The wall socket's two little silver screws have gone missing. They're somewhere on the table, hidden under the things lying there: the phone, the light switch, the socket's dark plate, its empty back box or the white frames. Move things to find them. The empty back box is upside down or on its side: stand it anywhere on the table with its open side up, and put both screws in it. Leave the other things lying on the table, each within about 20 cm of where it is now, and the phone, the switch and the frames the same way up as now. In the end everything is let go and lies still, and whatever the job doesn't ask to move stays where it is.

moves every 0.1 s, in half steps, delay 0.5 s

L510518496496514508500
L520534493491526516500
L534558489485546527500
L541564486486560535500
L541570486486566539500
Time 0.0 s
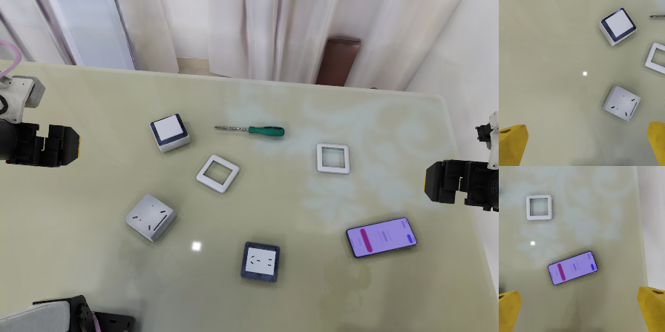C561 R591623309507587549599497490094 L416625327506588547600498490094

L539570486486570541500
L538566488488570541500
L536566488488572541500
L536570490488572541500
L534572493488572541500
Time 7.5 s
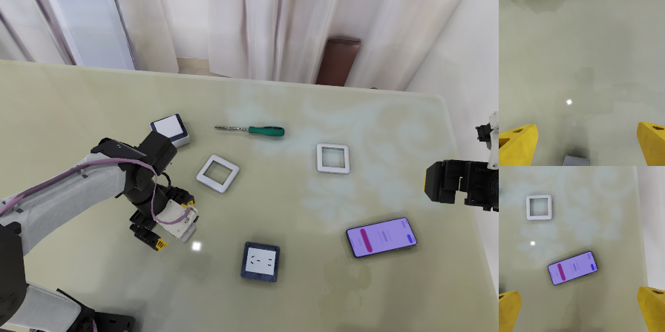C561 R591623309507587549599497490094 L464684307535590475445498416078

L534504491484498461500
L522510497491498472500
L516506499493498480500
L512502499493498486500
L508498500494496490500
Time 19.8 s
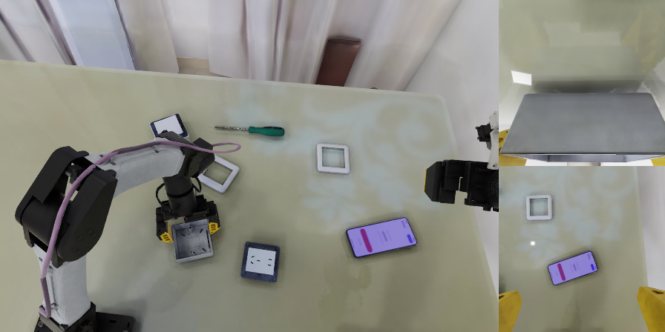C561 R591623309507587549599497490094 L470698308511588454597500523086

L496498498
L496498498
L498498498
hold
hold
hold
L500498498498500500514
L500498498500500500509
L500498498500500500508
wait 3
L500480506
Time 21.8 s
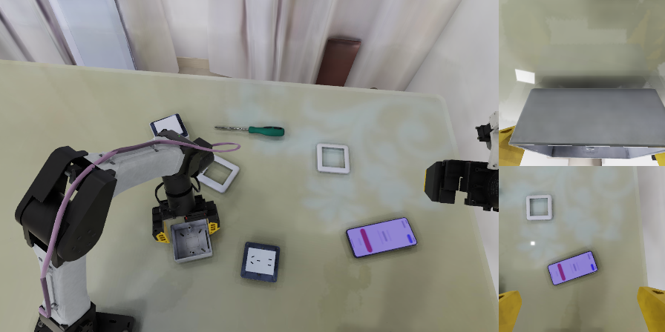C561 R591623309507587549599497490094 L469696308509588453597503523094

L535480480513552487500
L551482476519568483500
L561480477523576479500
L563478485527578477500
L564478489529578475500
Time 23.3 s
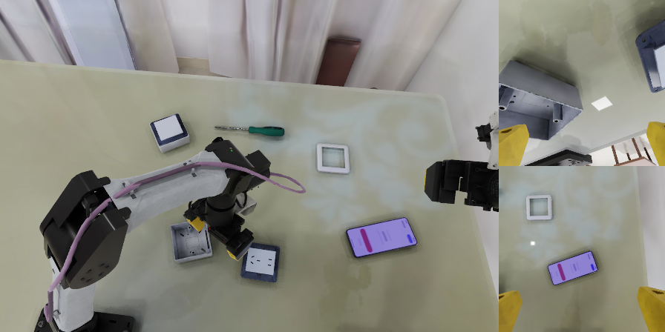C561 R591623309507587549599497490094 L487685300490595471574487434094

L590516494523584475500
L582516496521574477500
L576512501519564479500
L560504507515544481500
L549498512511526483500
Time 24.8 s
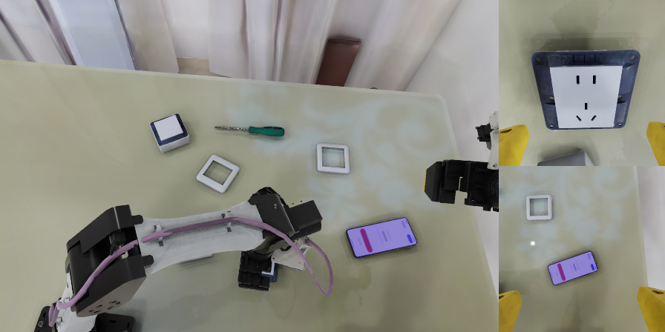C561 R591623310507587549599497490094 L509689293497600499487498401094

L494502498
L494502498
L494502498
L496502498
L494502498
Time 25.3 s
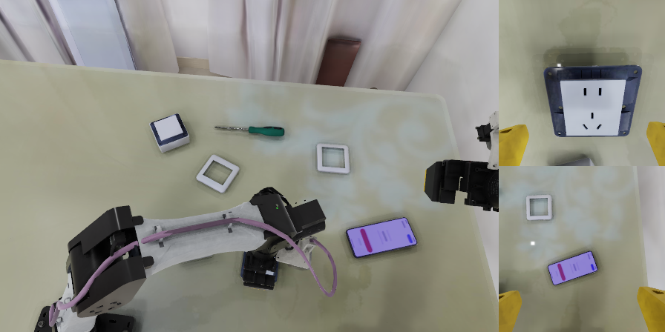C561 R591623310507587549599497490094 L511689294500600500486500401094

L496502498
L496502498
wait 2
L500516496
L504530494500502502500
L506538494
L508540498
L508538502
L508534504
L510524506
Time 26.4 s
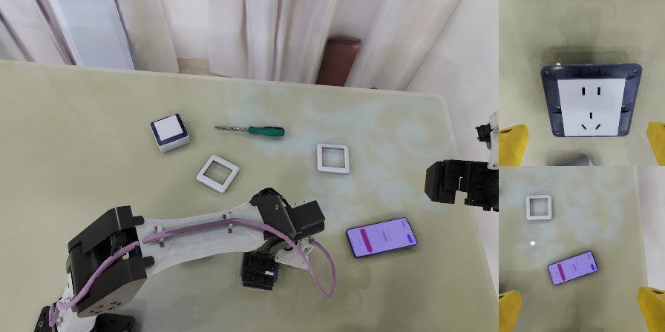C561 R591623310507587549599497490094 L510691293498600500486499401094

L510514504
L510506504
L506504504
L506504502
L504504502
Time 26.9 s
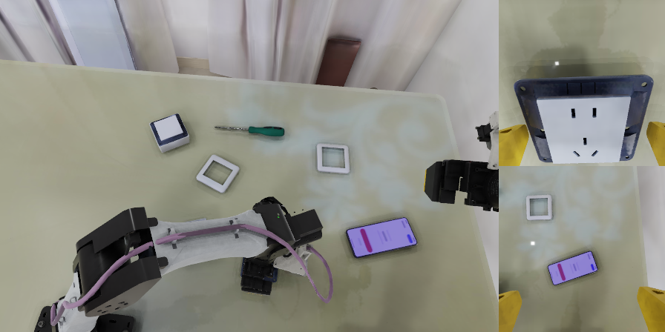C561 R591623310507587549599497490094 L510698292497600499485499401094

L504504502
hold
hold
hold
hold
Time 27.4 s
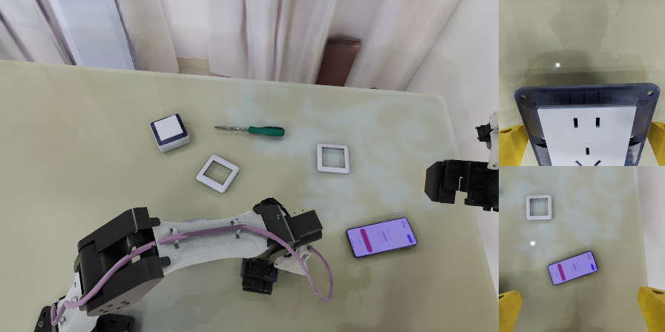C561 R591623310507587549599497490094 L510698292498600500485499401094

hold
L500498502500500500479
L500498502500500500479
L500498500500500500488
L500498500500500500491
L500498500500500500491
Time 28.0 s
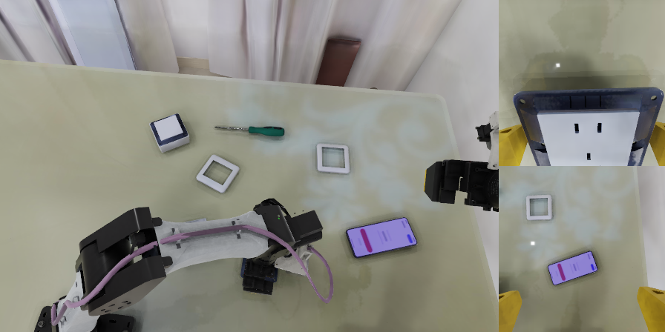C561 R591623310507587549599497490094 L511699293498600500485499401094

L500498500500500500491
L500476504
L500454508
L498442540
L495440568
L484456603
L475478621
L471500621496504504490
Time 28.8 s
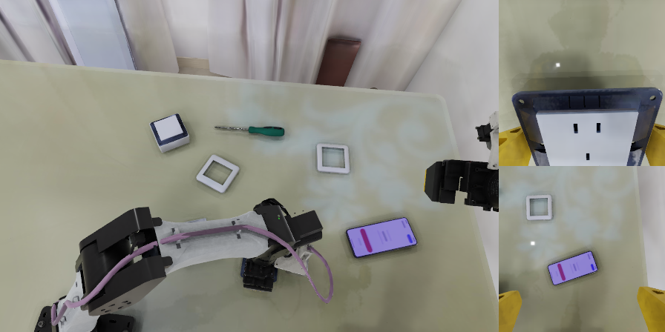C561 R591623310507587549599497490094 L510698293498600500485499401082

L473510611496508506490
L479524577496510504490
L488538545498510502490
L493538516498510502490
L500534506500508500490
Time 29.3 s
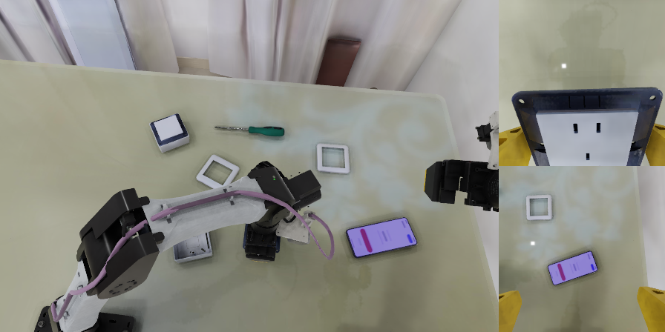C561 R591623310507587549599497490094 L511690309501600501489501401082

L500524502500506498490
L500514502
L500508502
hold
hold
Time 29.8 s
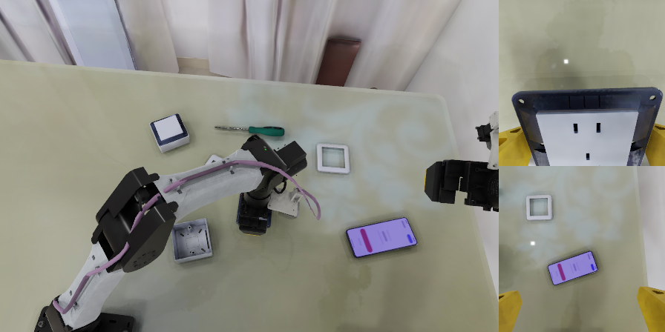C561 R591623310507587549599497490094 L507696323498600499488499401082

hold
hold
hold
hold
hold
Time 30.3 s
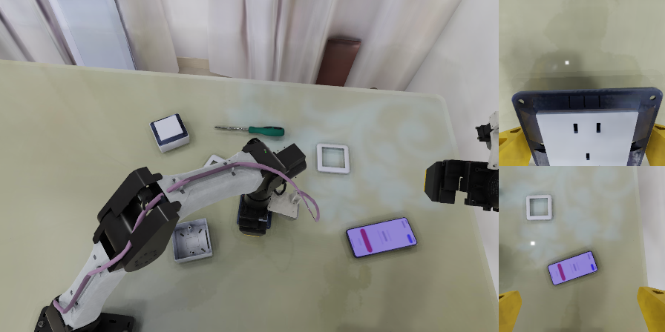C561 R591623310507587549599497490094 L508698323499600500486500401082

hold
L500498498498500500514
L500498498498500500514
L500498498498500500511
hold
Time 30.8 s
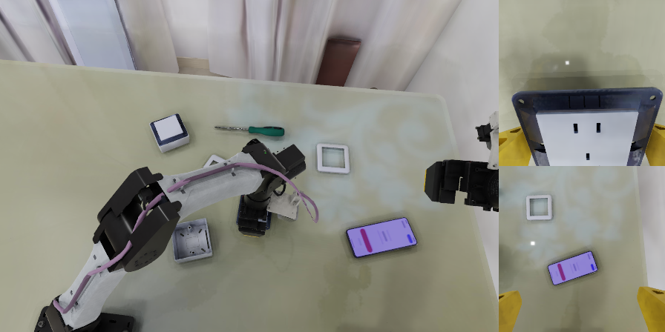C561 R591623310507587549599497490094 L508699323499600500485499401082

hold
hold
R498530500494514508500 L500482500
R496558500489528517500 L500464500
R492598498483548527500 L502446502
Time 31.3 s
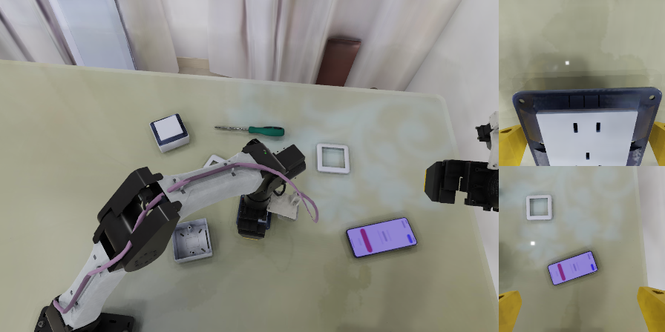C561 R591623310507587549599497490094 L508699323499600499485499401094

R490614500481560531500 L502434502
R490622502481570531500 L500432500
R492620506483578529500 L496436498
R494622510483582527500 L468444497502486498500
R495626512481584523500 L440448499504470494500
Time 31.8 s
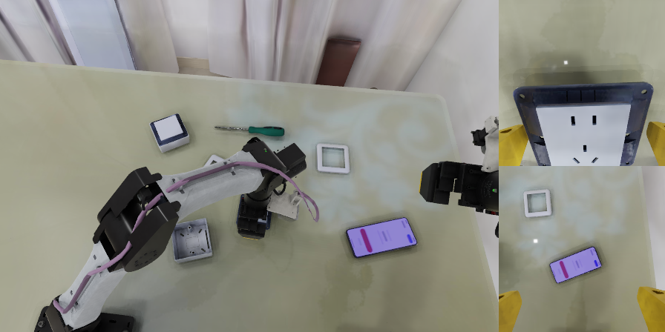C561 R590632309505591542598504480094 L508696323498600499485498401094

R495630512479586519500 L404438502508450490500
R495632512477586515500 L389424515515432483500
R495632512476588509500 L389418523521424477500
R496634510474588505500 L391422525523420477500
R496616508478578501500 L391432523521420477500
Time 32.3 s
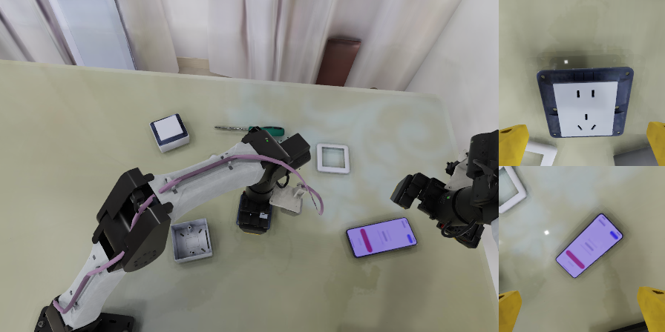C561 R587659307500597523578514439094 L505689321496600497487496401094

R498596506482568499500 L389438523521420479500
R502556504492546496500 L385442521519420481500
R504526502496528496500 L385440519519420481500
R504508496498514494500 L383440517521420483500
R504506492496508496500 L379442515519420483500
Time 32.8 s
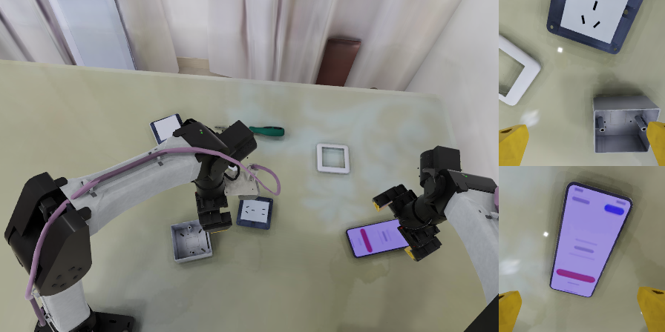C561 R585683308498600505543505410094 L482678321502600502525501403094

R503506488494504496500 L376444513519422485500
R501506486494502496500 L374446512517422487500
R501506486494500496500 L374450506517424487500
R499504486494500498500 L374450502515426487500
R500502492 L392458499513436487500
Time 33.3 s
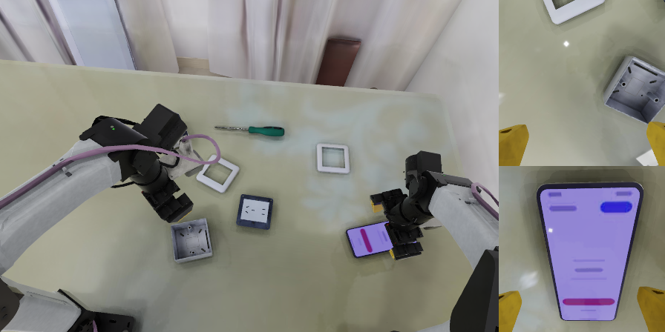C561 R585692311497600502521503402094 L457668323508599513568504427094

R500500494 L412464500512448489500
R500500494 L454476500510468494500
R500500496 L480482503510482496500
L496482504510492498500
L496482504510494498500
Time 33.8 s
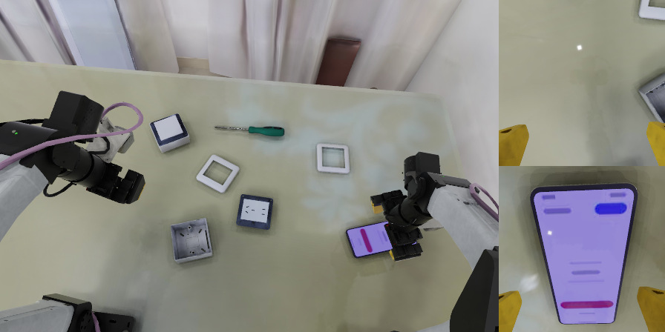C561 R585693310499600501519501402094 L431658325506596527595503469094

L498482504510494500500
L498482504510494500500
L498484506510496500500
L496490506506496500500
L496494508
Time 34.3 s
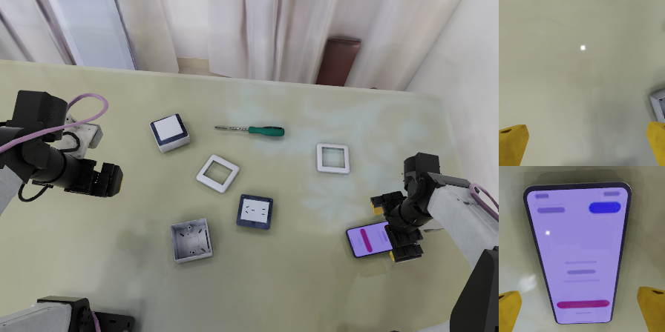C561 R585693309499600500519500402094 L423656325504596528599500485094

L498498508
L498498508
L498498506
L498498504
hold
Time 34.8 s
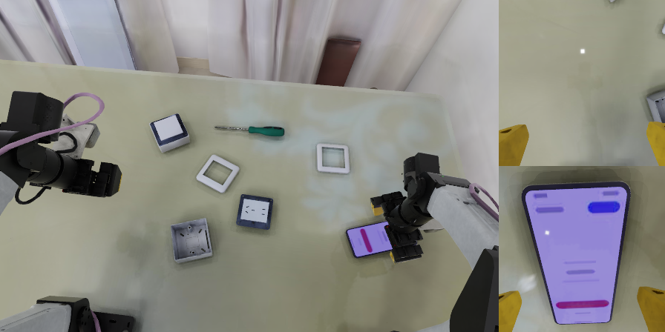C561 R585693309499600499519500402094 L424654324505595531599499487094

hold
hold
hold
hold
R500512500
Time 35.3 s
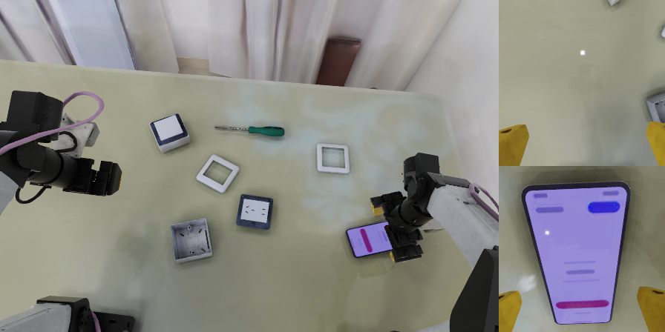C561 R585693309499600499519500402094 L424654325505595532599499487094

R500522498
R500526498
R500530496
R500528496
R500526498
R498526498
R498526500
R500526498
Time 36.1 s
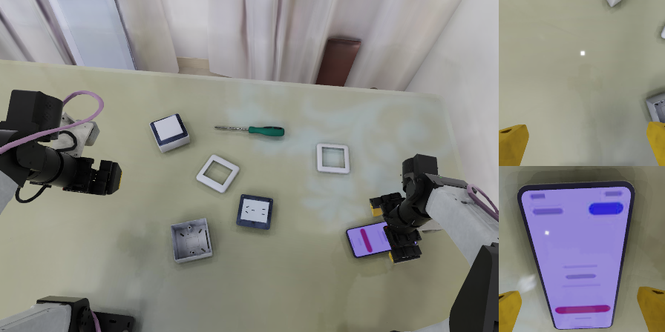C561 R585695309499600499519499402094 L424654325505595532599499487094

R500520498
R500512498
R498508498
R498508496
R498508496
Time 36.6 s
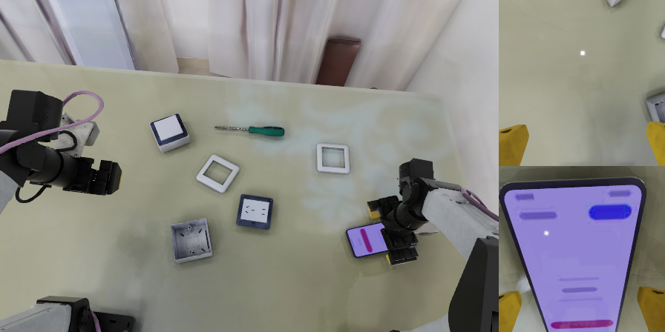C561 R585699309499600499519499402094 L424654325505595532599499488094

R500508496
R500506496
hold
hold
hold
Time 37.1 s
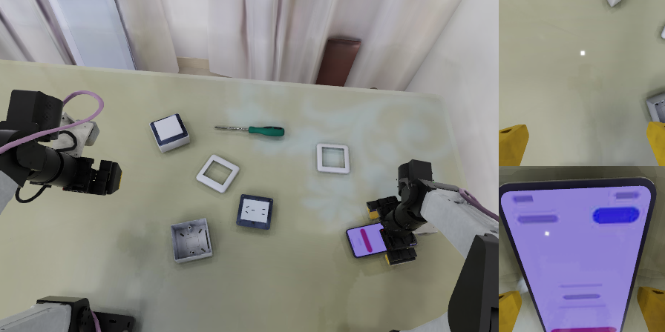C561 R585700309499600500519500402094 L424654325505595532599499488094

hold
R498500498500500500470
R498500498500500500470
R500500498500500500483
R500500500500500500491
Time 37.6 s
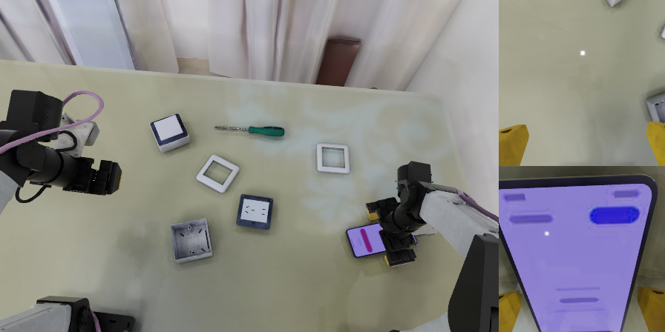C561 R585701309499600500520500402094 L424654325505595532599499488094

R500500500500500500491
R500500500500500500491
R502474496
R504448490
R516440453
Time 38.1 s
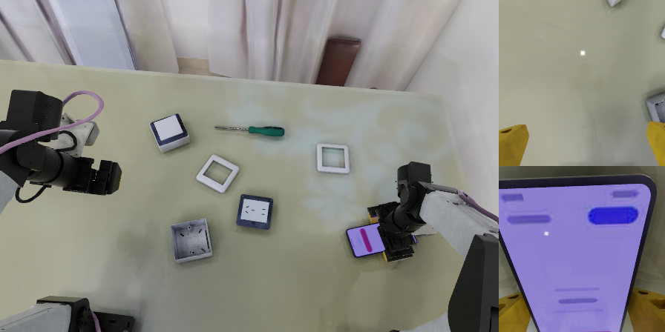C561 R585701308499600500520500402074 L424654325505595532599499488094

R531436425
R543452394
R544474370
R531510395496494500490
R521534429498490500490
R511538472500488500490
R510532502506490498490
R513514519508494496490
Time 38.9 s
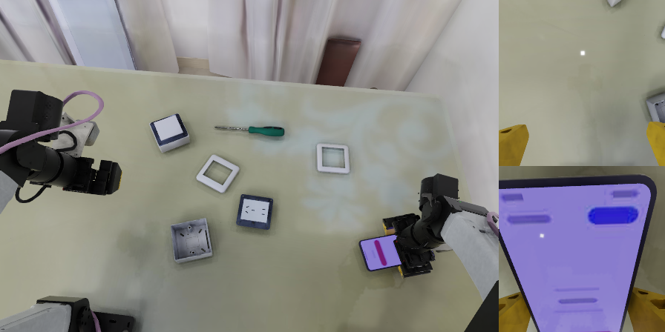C561 R591694296499600501517501401074 L424654325505595532599499488094

R511504520510496496490
R509496516508498496490
R507496512506500496490
R507496512
R507496512
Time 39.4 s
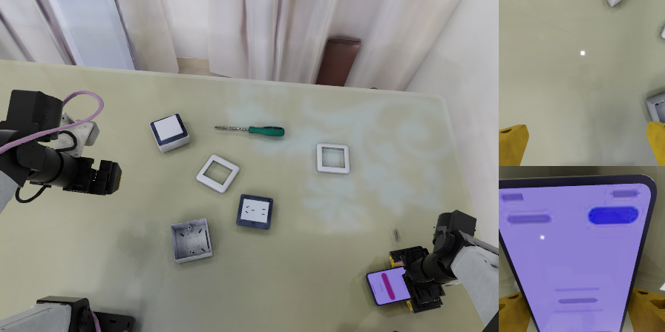C561 R593700282497600496519497402074 L424654325505595532599499488094

R506496510
R506496508
R504496502
R502496502
R502496502
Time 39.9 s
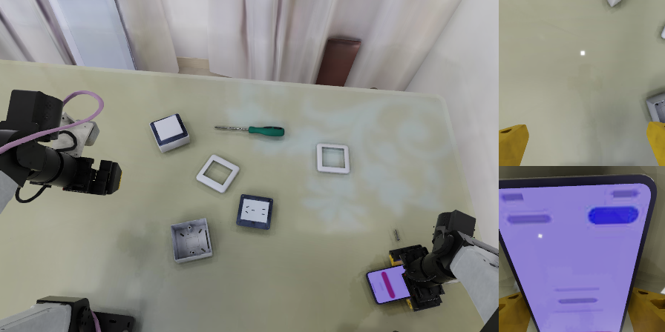C561 R593701283498600498520498402074 L424654325505595532599499488094

R502496500
R502496500
hold
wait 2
R500498498498500500521
R500500498498500502521
